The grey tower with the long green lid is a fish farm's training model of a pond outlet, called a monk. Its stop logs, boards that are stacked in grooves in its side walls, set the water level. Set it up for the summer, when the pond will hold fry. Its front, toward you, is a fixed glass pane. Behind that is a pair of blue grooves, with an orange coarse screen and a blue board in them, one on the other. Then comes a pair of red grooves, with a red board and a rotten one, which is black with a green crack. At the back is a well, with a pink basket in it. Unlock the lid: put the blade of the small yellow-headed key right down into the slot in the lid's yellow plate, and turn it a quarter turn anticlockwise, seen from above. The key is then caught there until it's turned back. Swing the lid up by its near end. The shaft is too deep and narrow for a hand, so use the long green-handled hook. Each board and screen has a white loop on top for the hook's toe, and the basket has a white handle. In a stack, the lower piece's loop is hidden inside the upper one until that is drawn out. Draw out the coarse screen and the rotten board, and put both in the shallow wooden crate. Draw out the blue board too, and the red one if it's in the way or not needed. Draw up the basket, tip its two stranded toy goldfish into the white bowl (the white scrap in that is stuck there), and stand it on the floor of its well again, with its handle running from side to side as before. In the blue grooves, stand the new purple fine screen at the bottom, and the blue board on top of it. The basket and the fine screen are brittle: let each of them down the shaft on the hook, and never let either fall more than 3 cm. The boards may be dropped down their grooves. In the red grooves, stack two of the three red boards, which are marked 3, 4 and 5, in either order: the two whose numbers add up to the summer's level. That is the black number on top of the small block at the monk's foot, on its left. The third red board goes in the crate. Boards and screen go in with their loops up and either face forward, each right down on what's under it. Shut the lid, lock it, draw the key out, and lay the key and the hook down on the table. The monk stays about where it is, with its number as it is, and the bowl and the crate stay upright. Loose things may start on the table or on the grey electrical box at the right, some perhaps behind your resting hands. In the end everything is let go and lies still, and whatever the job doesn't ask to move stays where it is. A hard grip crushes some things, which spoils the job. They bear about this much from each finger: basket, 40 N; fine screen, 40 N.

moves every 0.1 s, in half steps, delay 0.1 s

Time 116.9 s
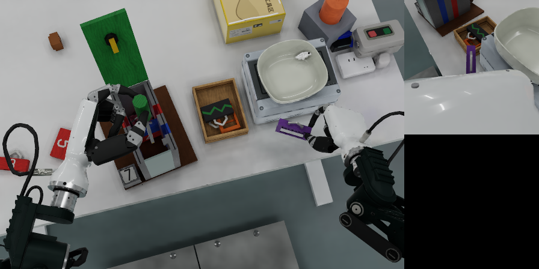C573 R550749330427565521530503595013e607692250 L474677319590488541459502591020e400691226

R464466506502490500491
R460464506504490501491
R448462503502486500491
R434454504504482501491e488490536
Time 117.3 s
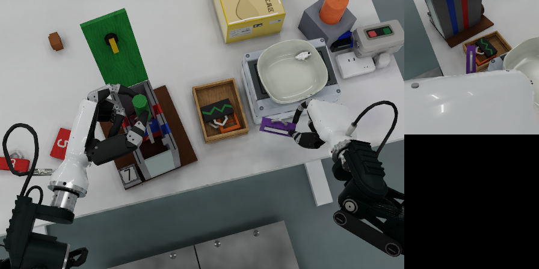C573 R541743329425565514521503598013e606691254 L474677319590488541459502591020e400691226

R458466505504490501491e492490527
R458466507504490501491
R444468504502484500491
R428462503503480503491
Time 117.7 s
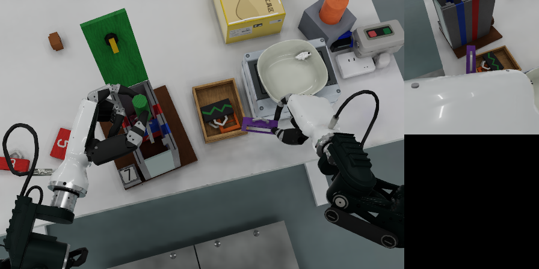C573 R531738329425565507511503599013e603690259 L474677319590488541459502591020e400691226

R452470504503490503491
R450476503503490503491
R436478500502484500491
R426472502502480502491
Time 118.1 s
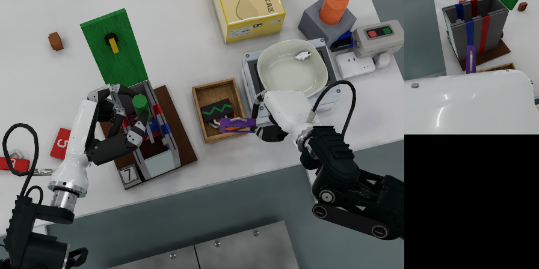C573 R520734328424565499501502600013e599691263 L474677319590488541459502591020e400691226

R452478504502488502491
R450484503503488503491
R436488500502484500491e466494534
R422484501502480502491e457492540
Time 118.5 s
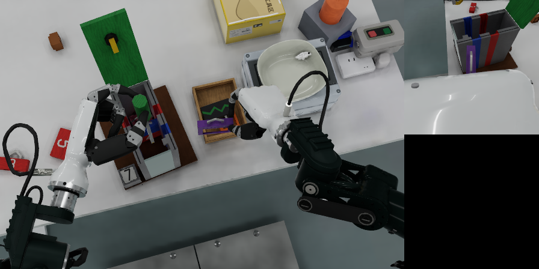C573 R509732327424565491490503599013e593692268 L474677319590488541459502591020e400691226

R449480507503488503491
R450486505503488503491
R436494500502484500491
R426492500502482500491
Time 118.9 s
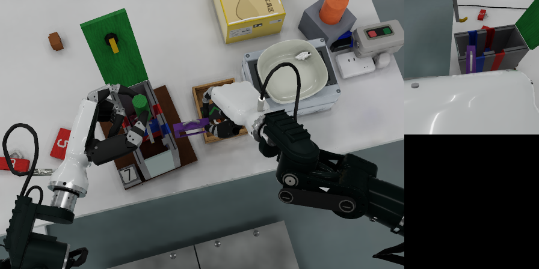C573 R497730327426565483479503598013e586691274 L474677319590488541459502591020e400691226

R448490503502488502491
R458490503502490502491
R461494502502490500491
R461492502504490501491
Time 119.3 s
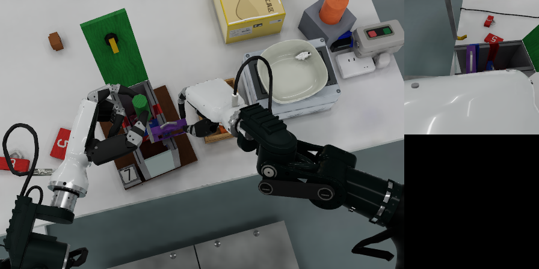C573 R488730327428565476470503595013e579691277 L474677319590488541459502591020e400691226

R467492501502492502491
R473492502502494502491
R479494502
R483494502502496500491
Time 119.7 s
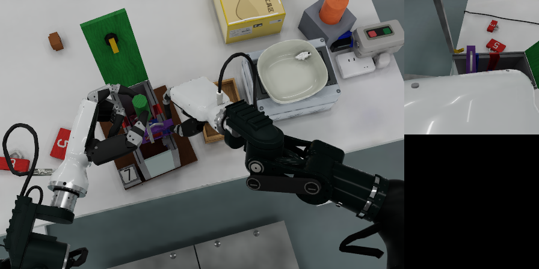C573 R482730327429564472465502594013e575691279 L474677319590488541459502591020e400691226

R485494503e490488510
R487494503502498500491
R487492505502498500491
R487494505502496502491
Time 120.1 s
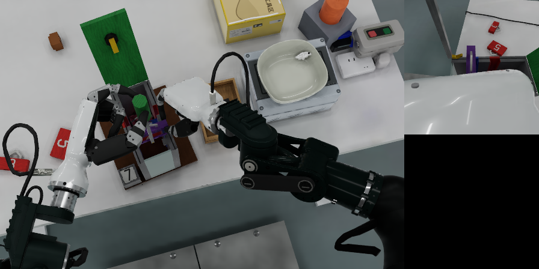C573 R479730326430565471463502593013e573689280 L474677319590488541459502591020e400691226

R489494504
R495494503
R498494502
R498496502
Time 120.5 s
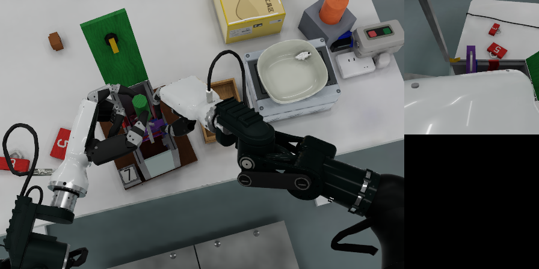C573 R478730327430564469461502592013e572689281 L474677319590488541459502591020e400691226

R497496503
R497496503
R499496504
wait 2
R502496502502502500491 L499500506
R501494504504502499491 L495500513
L491498521
L493496521
L496496520
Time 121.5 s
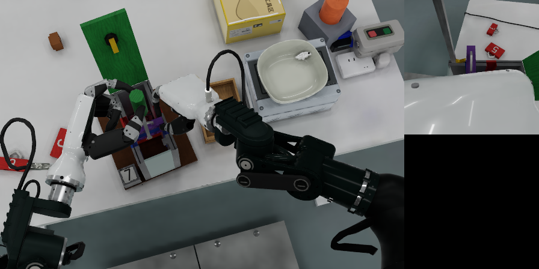C573 R478729327430565471462500593013e571689281 L473678322590489541459502591020e400691226

L497496516
L497496512
L500496508
L501492504
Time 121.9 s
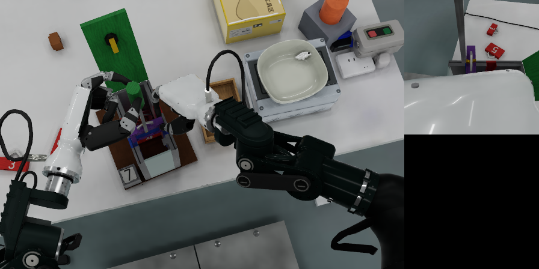C573 R478729327430565471462500593013e571689281 L471678325590489541458502591020e401691227

L502488502e494484507
L502486500e494482507
L500486500
L502492500
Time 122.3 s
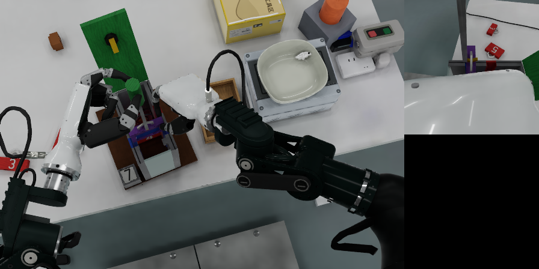C573 R478729327430565471462500593013e572689281 L471676325590488541459502591020e400689228

L502496500
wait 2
L500496500
L500494500
L500496500
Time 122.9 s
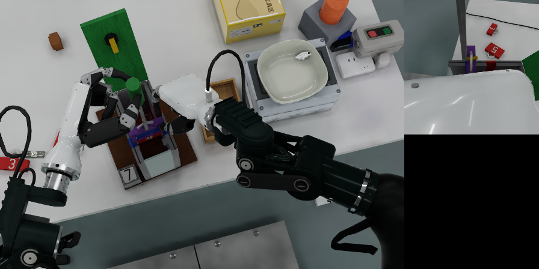C573 R478729327430565471462500593013e572689281 L472675325590489541459502591020e400689229

L500496500
L500496500
L500496500
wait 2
R502502500500500500530
R502502500500500500530
R500502500500502500519
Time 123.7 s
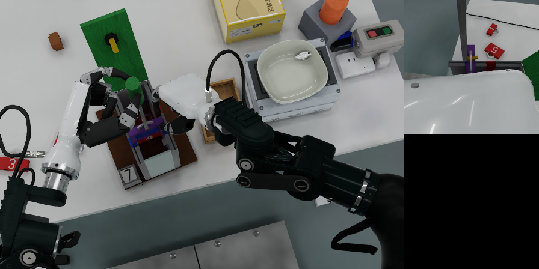C573 R478729327429565472462499593024e572689281 L472675325590488541459502591020e400688229

R500500500500502500505
hold
hold
hold
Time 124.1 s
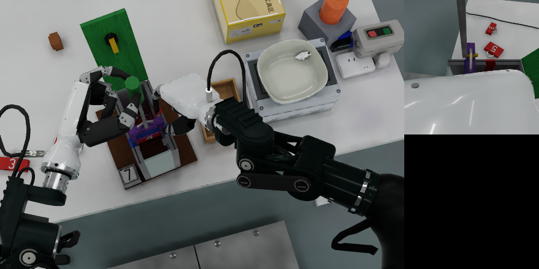C573 R478729328429565472463499593034e572689281 L472674325590488541459502591020e400688229

R510486502
R519476506
R526474514
R516484510
R512486509
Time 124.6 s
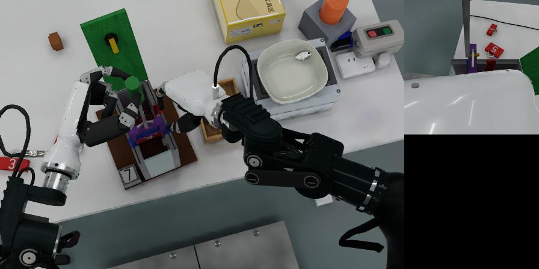C573 R481726328429565472463500593034e574688281 L472675325590488541459502591020e400688229

R513484507
R512482509
R510486508
R508488508 Le495488503
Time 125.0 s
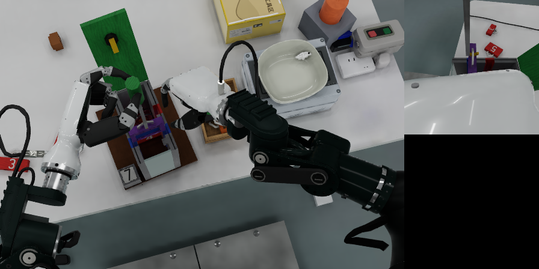C573 R483723329429565472463500593034e576686281 L472675325590488541459502591020e400688229

R509488506 Le493486503
R509488506 L500494502
R509488506
R507490506
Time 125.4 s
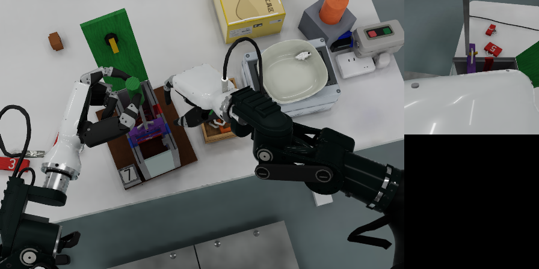C573 R484722329429565472463500593034e577686282 L472675325590488541459502591020e399687229

R505492505
R503496505
R501496504
R501496504
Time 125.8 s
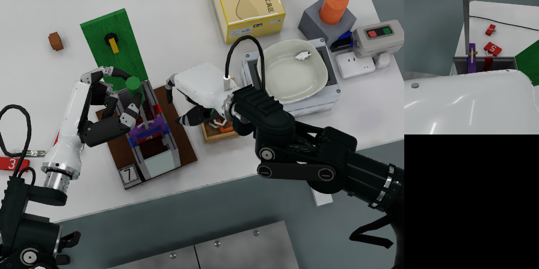C573 R485721329429565472463500593034e578685282 L472675325590488541459502591020e399687229

R502496502
hold
hold
hold
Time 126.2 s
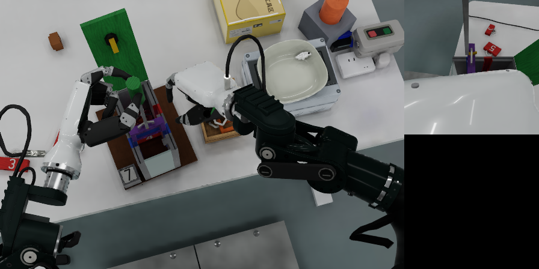C573 R485721330429565472463500593034e578685282 L472675325590488541459502591020e399687229

hold
L500506500
L500510500
L500514500
L502516500
L502522500
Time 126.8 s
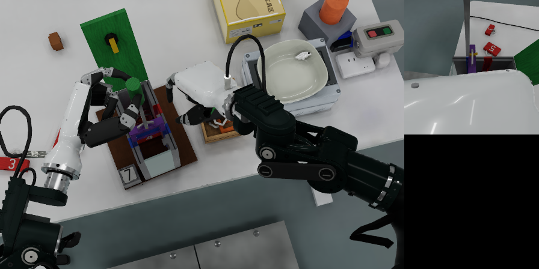C573 R485721330429565472463500593034e578685282 L472676325590488541459502591020e399687229

L502528500
L502534498
L502538498
L502556498
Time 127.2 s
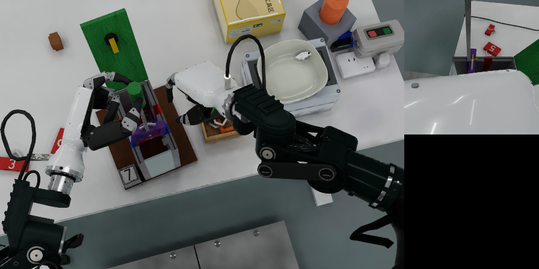C573 R485721330429565472463500593034e578685282 L471681325590488541459501591020e400690227

L502572498
L502566498e521546478
L502568498e526550475
L500590498492498498490
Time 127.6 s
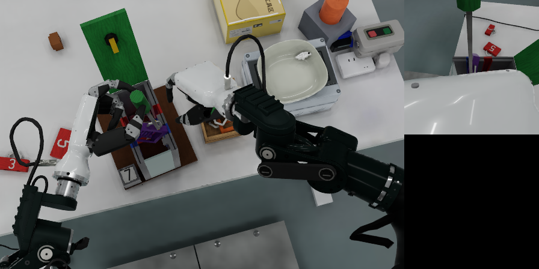C573 R485721330429565472463500593034e578685282 L472688325591485540459496591020e403697224

L498598498486498499490
L495622497479498502490
L495650497474498505490
L500500500500500500490
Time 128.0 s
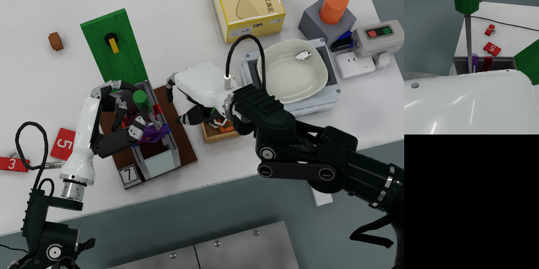C573 R485721330429565472463500593034e578685282 L473688325590480538459490591020e406701223

hold
L500510500
L500510500
L498510500
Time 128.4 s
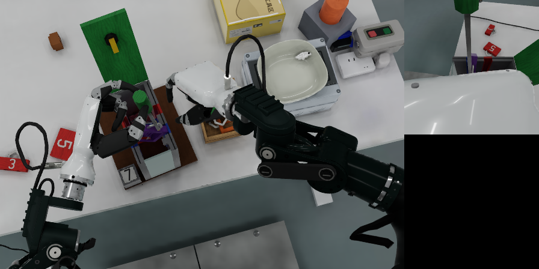C573 R485721330429565472463500593034e578685282 L473688325590480538459491591020e406701222

L498510500
L498510500
L500508500
L500504498
L501500496
L501498496e508514492
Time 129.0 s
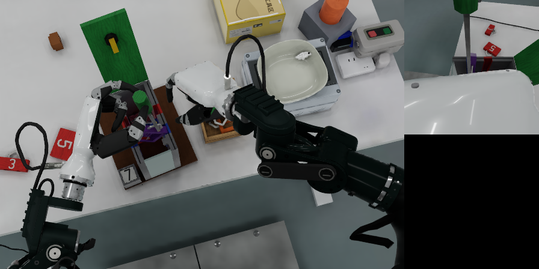C573 R485721330429565472463500593034e578685282 L473689325590481539459492591020e406701222

L501496496e510514492
hold
hold
hold
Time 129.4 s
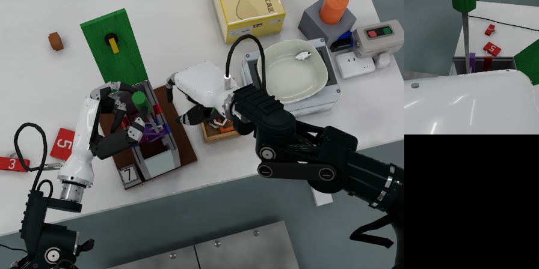C573 R485721330429565472463500593034e578685282 L473688325590481539459492591020e406702222

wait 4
L504496501
L507492504
L507492504
L508490502
L508490502e511508505
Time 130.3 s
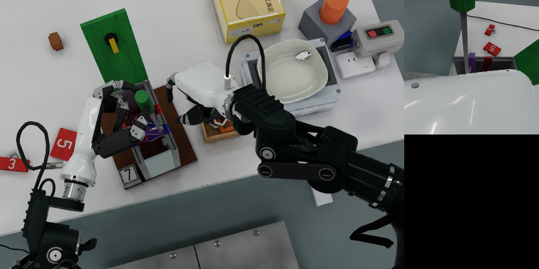C573 R485721330429565472463500593034e578685282 L474687325590481539459492591020e407703222

L506490501500502502490e512510501
L502490500
L500490502
L502490500
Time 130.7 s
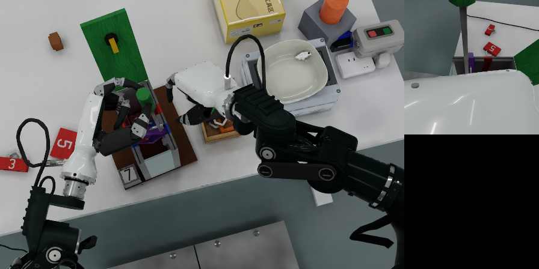C573 R485721330429565472463500593034e578685282 L474686325590482539460493591020e408703223

L502488500500502502490
L502486502
L498486502
L496488501
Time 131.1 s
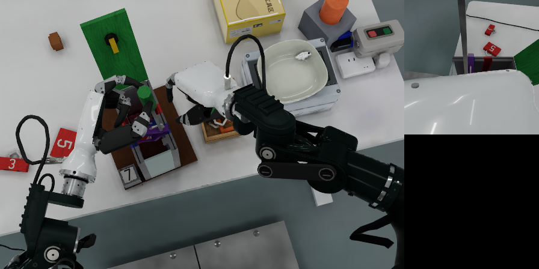C573 R485721330429565472463500593034e578685282 L475684326591483538460493592020e408703224

L494488501500500502490
L494490501
L494488499500502502490
L492488498
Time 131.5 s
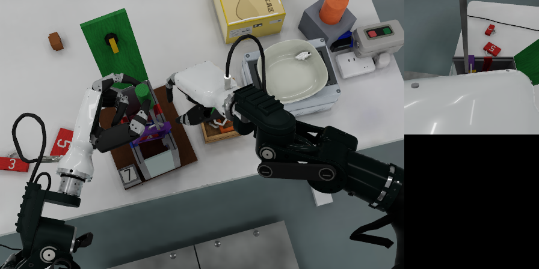C573 R485721330429565472463500593034e578685282 L474682326591483538461493592020e407702224

L492488500
L494490501499500504490
L494488499
L494488499
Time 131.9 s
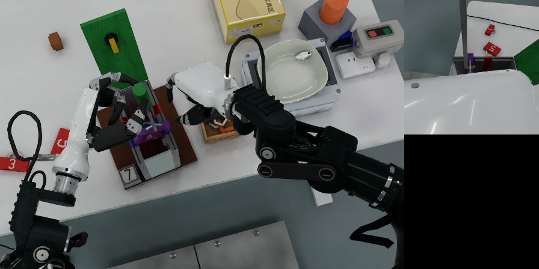C573 R485721330429565472463500593034e578685282 L473681325592485537462494592020e406700224

L492492498
L490490498500502502490
L492490500
L494488501e487478505
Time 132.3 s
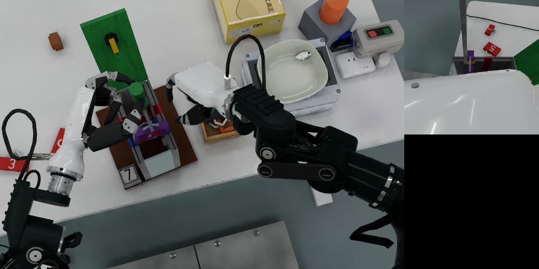C573 R485721330429565472463500593034e578685282 L472679325592486536463494593020e404698224

L496488499500500502490e484476507
L496490499
L498490502
L500490502498500502490
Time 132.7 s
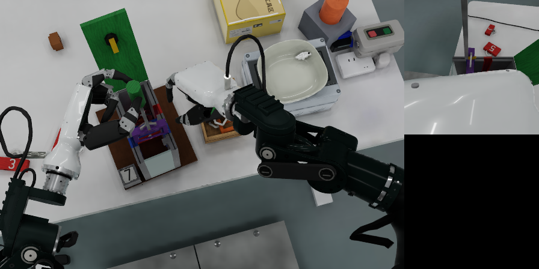C573 R485721330429565472463500593034e578685282 L472677325592486536463494593020e403696225

L502490500
L500492500
L498496502e493488503
L498496502e493488503
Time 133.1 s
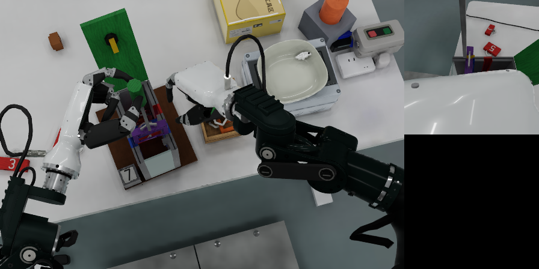C573 R485721330429565472463500593034e578685282 L472676325592487536463495593020e403695226

hold
hold
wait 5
L498506502500498500490
L498510502500494500490
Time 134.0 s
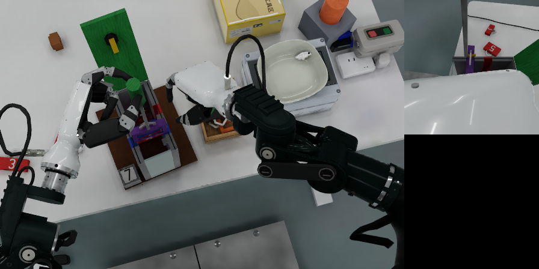C573 R485721330429565472463500593034e578685282 L472676325592487536463494593020e402694226

L498514502500492500490
L502514498500494500490
L502508498
L502504498
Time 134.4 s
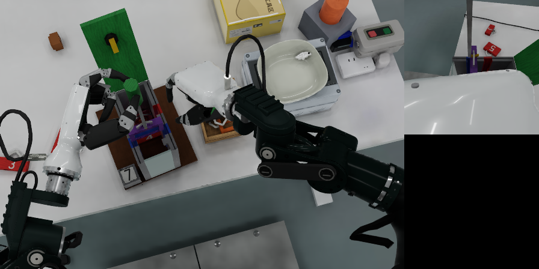C573 R485721330429565472463500593034e578685282 L471678325590488541458493590020e402694226

hold
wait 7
L504500499
L507500497
L505504497
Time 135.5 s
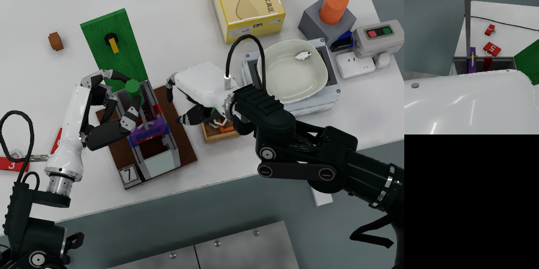C573 R485721330429565472463500593034e578685282 L471678325590487541458494591020e403695226

L502508498
L500512500
L500512502
L498514502
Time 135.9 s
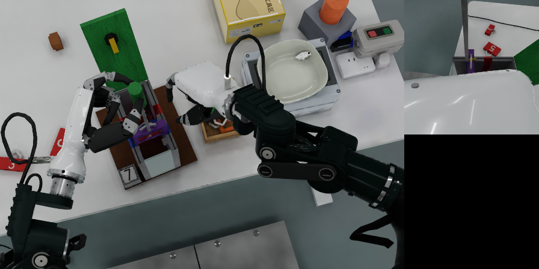C573 R485721330429565472463500593034e578685282 L472679325590487541458494591020e403695226

L500512500
L500510500
L500504502
hold
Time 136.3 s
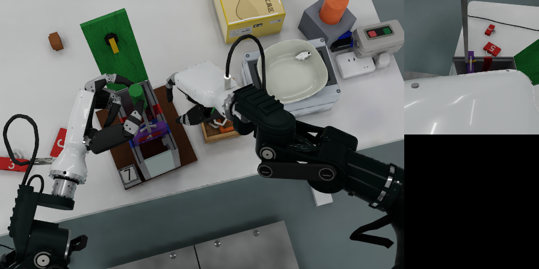C573 R485721330429565472463500593034e578685282 L472681325590487541458494591020e403696225

hold
hold
L500512500
L500524500
L498546500
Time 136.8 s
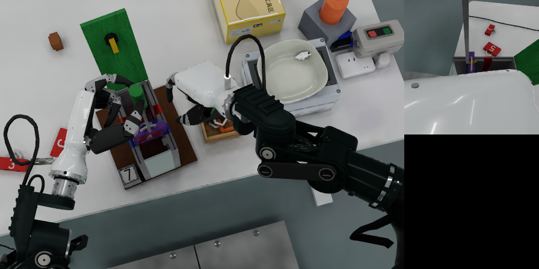C573 R485721330429565472463500593034e578685282 L472682325590487541458493591020e404697225

L498560500
L498574500e524542473
L500578500e529546471
L500556500
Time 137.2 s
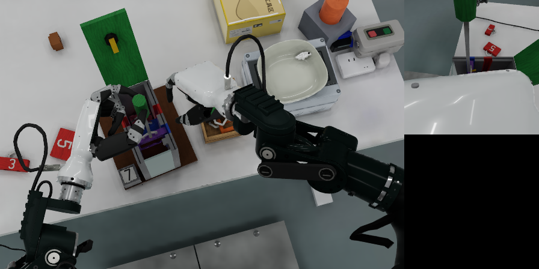C573 R485721330429565472463500593034e578685282 L472694325591488540459492591020e406702221

L500552500
L500554500
L500556500
L500544498
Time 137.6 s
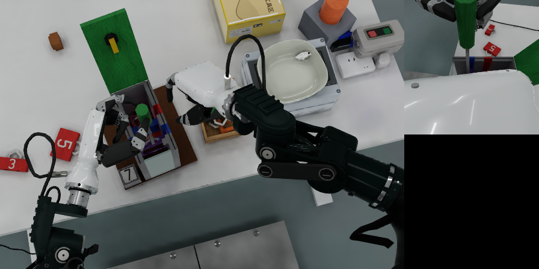C573 R485721330429565472463500593034e578685282 L472704325590487541458493591020e410707218

L500536498e519520486
L500532500e519520488
L498524502
L498520500
